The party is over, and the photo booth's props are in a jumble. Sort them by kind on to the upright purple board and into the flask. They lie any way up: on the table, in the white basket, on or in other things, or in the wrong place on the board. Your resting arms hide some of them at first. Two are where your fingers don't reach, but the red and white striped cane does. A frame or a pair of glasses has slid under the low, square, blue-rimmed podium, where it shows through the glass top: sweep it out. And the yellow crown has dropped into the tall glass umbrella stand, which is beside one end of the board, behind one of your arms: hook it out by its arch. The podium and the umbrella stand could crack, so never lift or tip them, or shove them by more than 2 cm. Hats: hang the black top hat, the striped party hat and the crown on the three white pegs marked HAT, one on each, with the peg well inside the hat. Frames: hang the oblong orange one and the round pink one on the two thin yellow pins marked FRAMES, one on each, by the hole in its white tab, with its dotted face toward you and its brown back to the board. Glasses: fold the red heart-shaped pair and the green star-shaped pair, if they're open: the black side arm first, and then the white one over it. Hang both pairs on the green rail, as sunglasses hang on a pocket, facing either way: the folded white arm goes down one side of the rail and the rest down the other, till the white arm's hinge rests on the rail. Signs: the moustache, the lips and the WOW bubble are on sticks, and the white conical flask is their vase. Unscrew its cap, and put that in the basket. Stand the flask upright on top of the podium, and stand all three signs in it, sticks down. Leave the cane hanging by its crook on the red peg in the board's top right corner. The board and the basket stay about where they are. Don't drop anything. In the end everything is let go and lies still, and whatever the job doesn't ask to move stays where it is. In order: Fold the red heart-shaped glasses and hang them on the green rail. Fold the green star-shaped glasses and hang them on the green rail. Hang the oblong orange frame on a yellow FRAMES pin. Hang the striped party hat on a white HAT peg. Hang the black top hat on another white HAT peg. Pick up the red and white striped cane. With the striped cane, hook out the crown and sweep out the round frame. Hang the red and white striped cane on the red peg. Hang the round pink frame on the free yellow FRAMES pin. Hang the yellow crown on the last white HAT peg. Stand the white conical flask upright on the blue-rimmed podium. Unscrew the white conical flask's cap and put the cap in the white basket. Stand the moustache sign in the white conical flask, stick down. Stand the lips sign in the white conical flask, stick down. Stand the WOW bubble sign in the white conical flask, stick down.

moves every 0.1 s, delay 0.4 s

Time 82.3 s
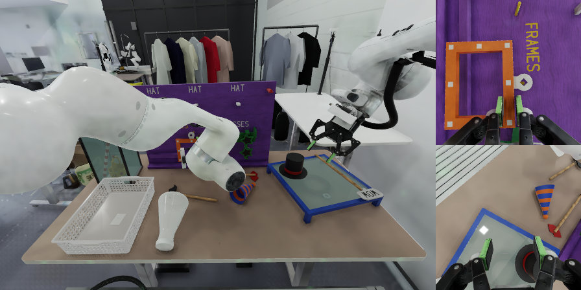C529 R575588387444581482434470569060e602503283 L473596441461509592501400510017e429522311

hold
hold
hold
hold
hold
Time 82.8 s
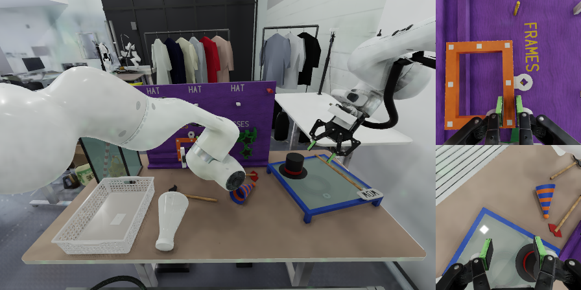C529 R576588387445581482434471569060e602503283 L473595441461508592501400510017e429523311

hold
L502501504
L504501509501500500490
L503502511
L501503509
L500502507
L501501508
L501502509
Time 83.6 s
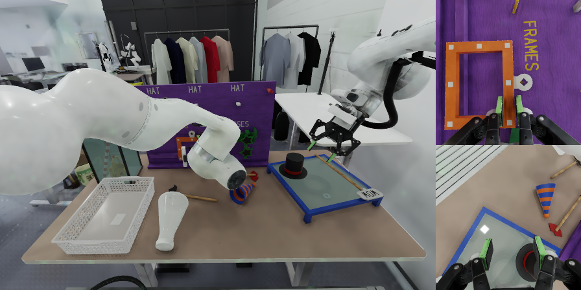C529 R576588387445581482434471569060e602503283 L474596444460507591501400508017e430524312

L501503509
L501502505
L501501505
L501501506
L501501506
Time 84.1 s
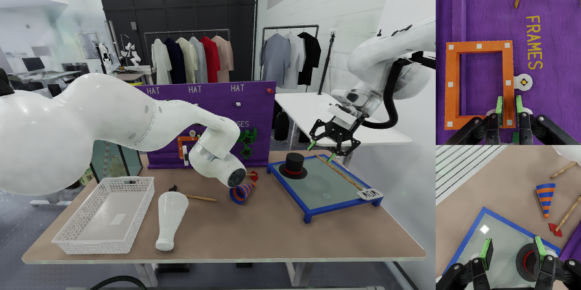C529 R576588387445581482434471569060e602503283 L474597447460507591501400509017e431526314

L501502504
L501502502
L500501502
hold
hold
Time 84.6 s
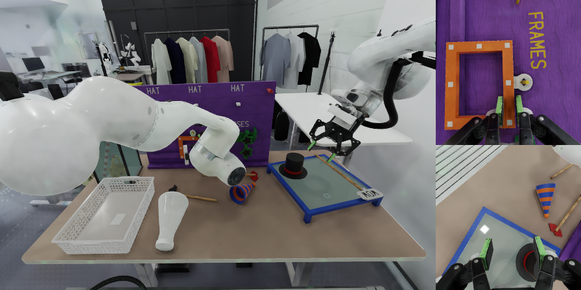C529 R576588387445581482434471569060e602503283 L474597449460508591501400509017e431528316

hold
L501500501500500500523
L500500500500500500523
L500500500500500500522
L500501500500500500514
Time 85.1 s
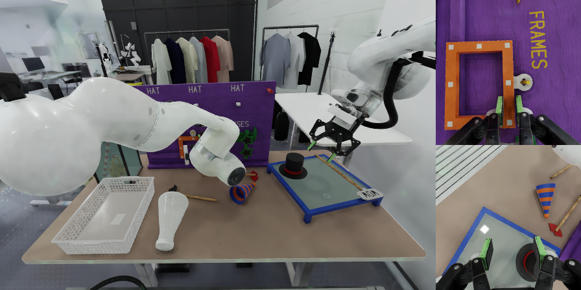C529 R576588387445581482434471569060e602503283 L474598450460507591501400509017e432528316

L500501500500500500506
hold
hold
hold
hold
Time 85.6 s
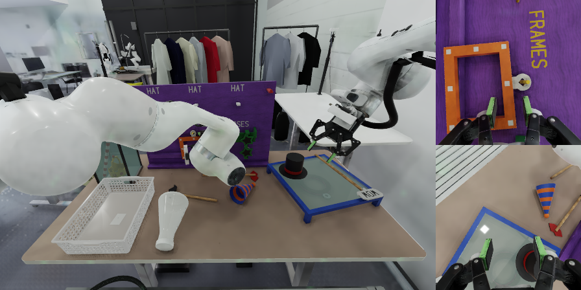C529 R576588387445581482434471569060e602503283 L474598450460507591501400509039e432528316

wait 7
R488508503 L506498487
R475515507 L511497473
R479514507 L509497476
R483511507 L504496476500499499520
R483508506 L501497475500499497520
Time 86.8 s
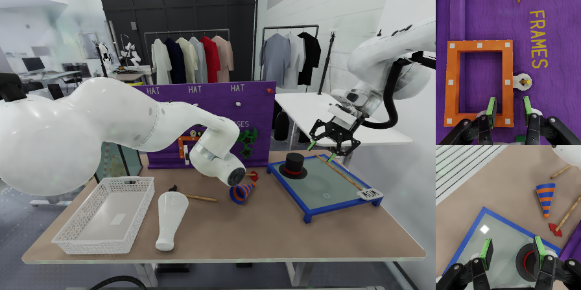C529 R575589387445581481434471569060e601503284 L475598449460507592501400508040e432527315

R480510506 L504496472500500498516
R478515507 L493491474502499494507
R480513508 L477490480503498488500
R480511507 L475489482502499489500
R479512507 L479488479502500489500
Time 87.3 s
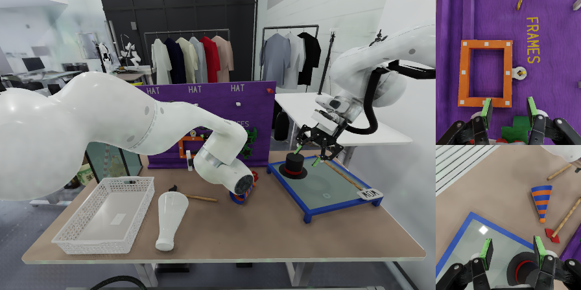C529 R564596390445582481434472569060e598504288 L480595435461507592499400507060e430522309

R479511507 L478489480503499488500
R481511507 L477491481503499489500
R480512508 L476488480503499488500
R479512508 L475488479503499487500
R479511507 L476490480502499489500
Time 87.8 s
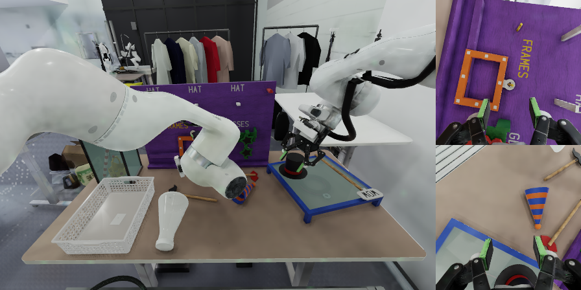C529 R554602393445581481434471569060e594505293 L469590425460510591478403501059e422514301

R479512507 L477489480502499488500
R479512508 L476489480503498487500
R480511507 L477490481503499489500
R479512507 L476489480503499488500
R480511507 L478490482503499488500
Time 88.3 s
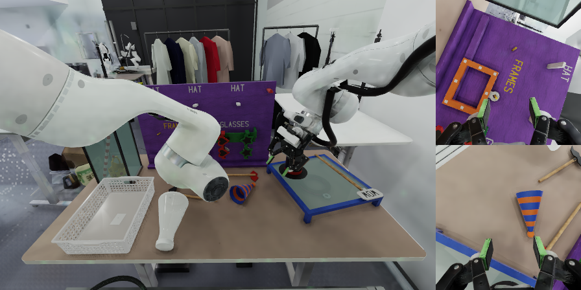C529 R543609397445582481434471569060e589507298 L458583415460513591457410494059e410506290

R481511507 L478491482502499489500
R489507505 L487496489501500493500
R492504504 L490497491501500495500
R492503503 L490497492501499494500
R489505503 L488495490501500494500
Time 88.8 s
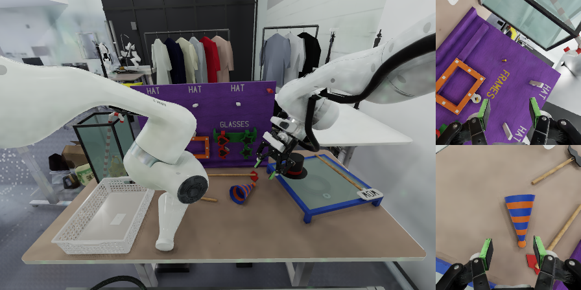C529 R533615400445582481434471569060e585510303 L446577406461515591439422487059e398502280

R491506504 L490495492500500495500
R493503503 L492499494500500497500
R495502502 L495500496500499497500
R494502502 L494499495500500497500
R494503502 L494497494500500497500
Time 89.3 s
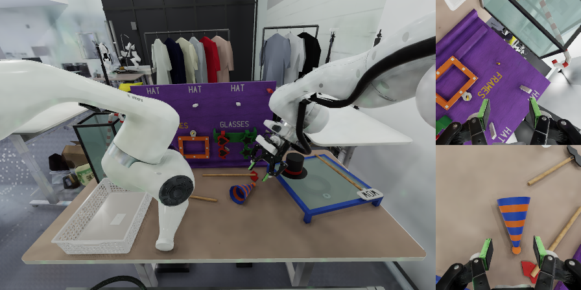C529 R529618401445582481434471569060e582511306 L442574402462516591432428484059e391501274

R495503502 L493498494500500497500
R496502502 L495500496
R498500501 L498502498
hold
hold
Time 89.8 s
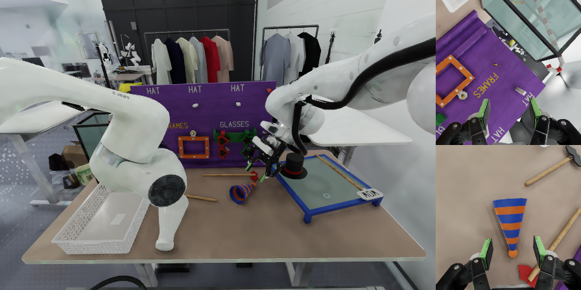C529 R526619402445582481434471569060e581512307 L439572399462516591429432483059e387501271

hold
R493511497
R489520495
R488524496499500500500
R492515498
R495508500
R495508499
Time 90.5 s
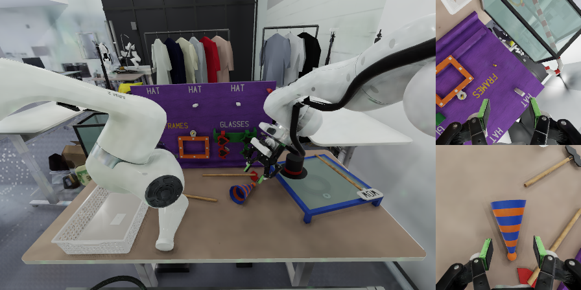C529 R524623401445581481434471569060e580513308 L439573399462517591429432483059e386502270

R495511499
R496509499
R497506500
R497506499
R496507499
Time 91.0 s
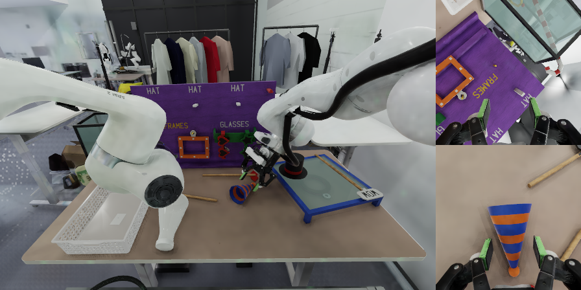C529 R521630400445581480434472570060e577515310 L438573399462517591428432483059e386502270

R496507499
R498504500
hold
hold
hold
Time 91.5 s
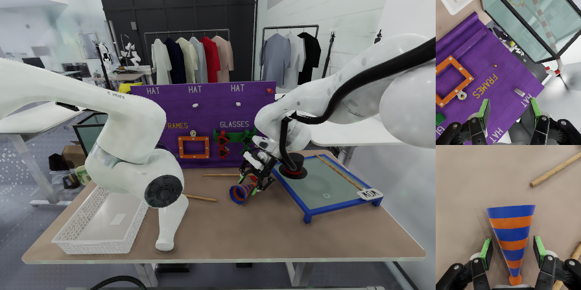C529 R519633399445581480434472570060e576516312 L438573399462517591429432483059e386502270

hold
R500500500501500501460
R500500500500500501460
R500500500500501500460
R500499500500500500460
R499499500500500500460
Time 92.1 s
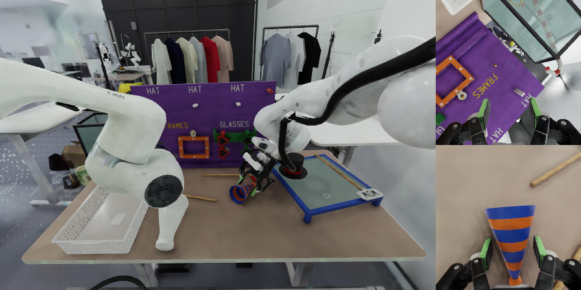C529 R519633399445581481434471570057e576516312 L438573399462517591429432483059e386502270

R500500500500500500460
R501500500500500500460
hold
hold
hold
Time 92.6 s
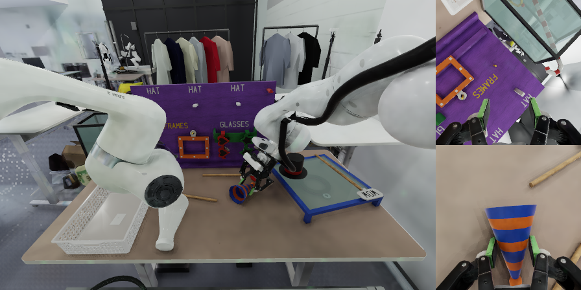C529 R519633399444581481434471570046e577516311 L438573399462517591429432483059e386502270

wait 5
R500485500 L500500501503498492514
R500470500 L499499501505497485514
R500472500 L500500501503498489511
R501481500498503500490 L500500500502498489500
R500488500495506501490 L499500500504496484500
R499487501493511503490 L499499501505496482500
R499490502491515505490 L500500501505496482500
R500499502490517505490 L500500501505496482500
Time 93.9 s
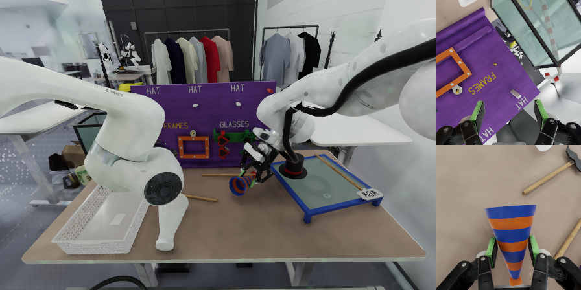C529 R519623399444581481436472571046e579513308 L438573399462519591418447477073e386502270

R498500501490516504490 L499500501505496482500
R498496502490516504490 L499500501505496482500
R498496502490516505490 L499500501505496482500
R500497502490517505490 L500499501505496482500
R499498502490517504490 L500500502505496482500
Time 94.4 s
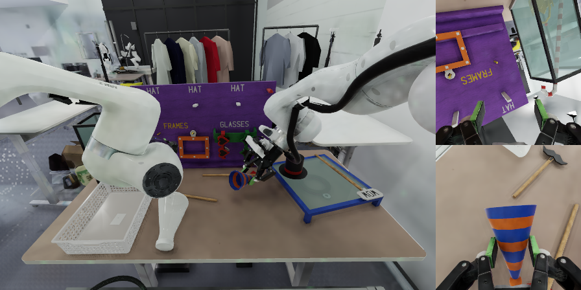C529 R519619400434574484458482589046e581512307 L438573399463524590408480467073e385502269

R498497501491516504490 L499500502505496482500
R498497502491516505490 L499500501505496483500
R499497502490517505490 L497499501505496483500
R500497502490517504490 L496498502505495482500
R499493502490515505490 L494497503504495482500
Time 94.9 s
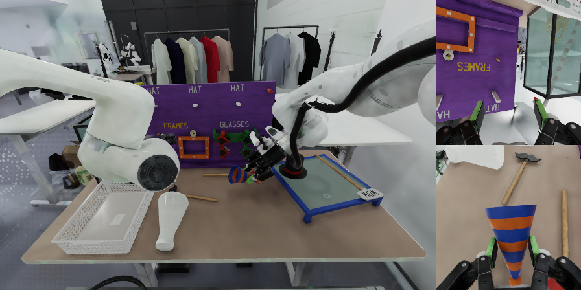C529 R518618400425566491487498599046e583511305 L438572400464527589410515459073e383502268

R498492502489515506490 L494496503504495483500
R498489504488514507490 L492495503504494483500
R499486505488513507490 L491495504505493482500
R498481505487512508490 L491495505504494482500
R498480505487512508490 L491495505504494483500
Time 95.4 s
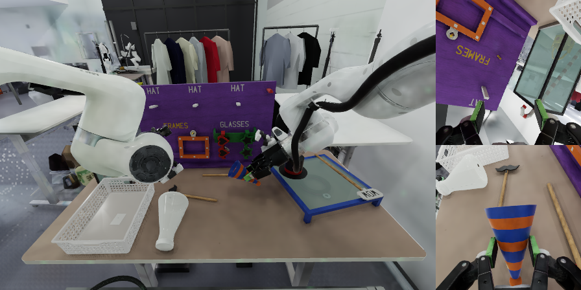C529 R518615401419558502515518597046e585509302 L436571401466531589424546455073e381502266

R498479505487511509490 L490494504504494483500
R498479506486511509490 L491494504505494483500
R499479506486511509490 L491495504504494482500
R499479507487511509490 L489495504504493483500
R498479505487511509490 L490494504504493483500
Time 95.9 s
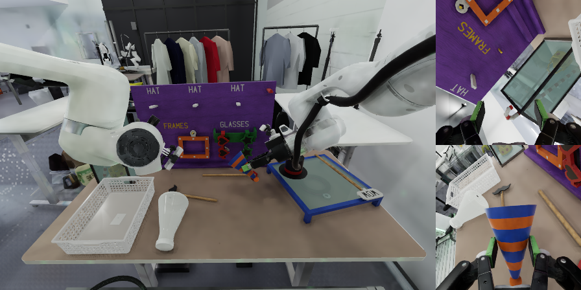C529 R517606403413548508532544584046e587508299 L431568402466535587449571452073e378503264

R499480505486511509490 L491495504504494483500
R499479506486512509490 L491495504504494482500
R498478506487512509490 L489494504505494482500
R498480505487511509490 L490494504505493483500
R498481505487510509490 L490495504504493484500
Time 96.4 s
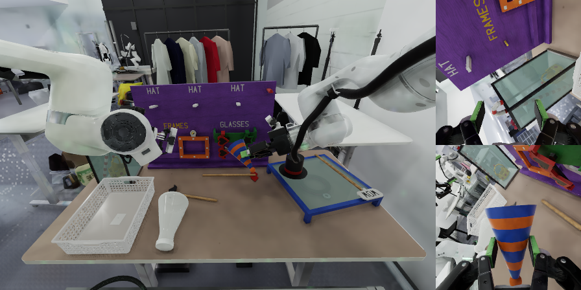C529 R517595406408537515538569562046e589507296 L426565404468539586481587454073e375504262

R498480506486510510490 L491495504503493483500
R498480506486509510490 L491494504504493483500
R498480505486507511490 L490494504504492484500
R499481506486507511490 L491495504503491484500
R499480506486506512490 L491495505503491483500
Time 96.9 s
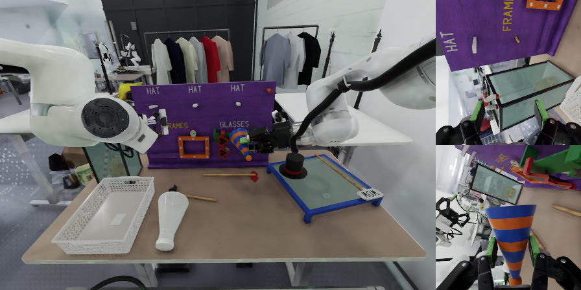C529 R516584409407526525534587535046e591505292 L420562406470542585516591461073e372504259

R499480506486505513490 L490494505504492483500
R499480505486504514490 L490495504504492484500
R499481506486505513490 L490495503503491484500
R499481506486505513490 L491495504503491483500
R498480505486505513490 L491495504503492483500
